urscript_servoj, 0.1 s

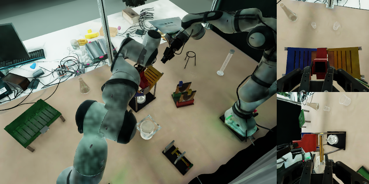R joints -8 12 19 -115 57 112 -31, 531 -230 292, -14 81 -57, 10 -56 -82, 29. L joints -65 28 16 -78 8 112 -65, 492 -16 323, 25 5 -97, 20 -98 0, 37. Camera -189 381 1154, 52 -29 -80, -49 -87 0
servoj([-0.1349, 0.2134, 0.3270, -2.0059, 0.9908, 1.9491, -0.5332]) # right
rq_move(170) # right
servoj([-1.1424, 0.4913, 0.2737, -1.3566, 0.1372, 1.9536, -1.1281]) # left
rq_move(149) # left

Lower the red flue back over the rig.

rq_move(169) # right
servoj([-1.1432, 0.4944, 0.2720, -1.3604, 0.1349, 1.9570, -1.1295]) # left
rq_move(255) # left
